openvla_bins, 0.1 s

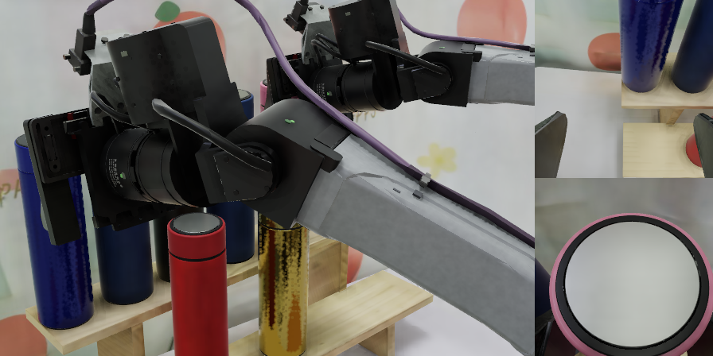R 21 -76 966, -63 -3 78, 76 -24 61, 64. L -158 20 659, -63 -3 78, 76 -25 60, 84. Camera 631, 0 -93 -36

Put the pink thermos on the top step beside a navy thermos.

128 127 128 128 128 128 67 128 128 128 128 128 128 246
